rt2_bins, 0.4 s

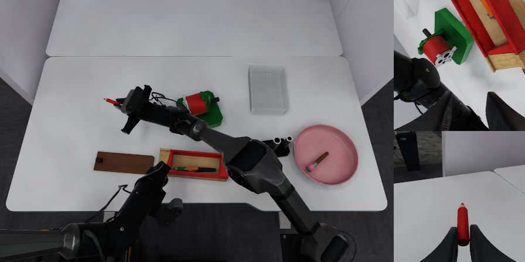R 424 244 123, 38 88 -27, 92 -37 8, 11. L 193 96 179, 77 -22 -60, -39 57 -72, 30. Camera -4 -4 876, 41 0 -91, 0 -100 0

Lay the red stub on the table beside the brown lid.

0 106 122 98 114 141 147 246 128 128 128 128 128 128 178
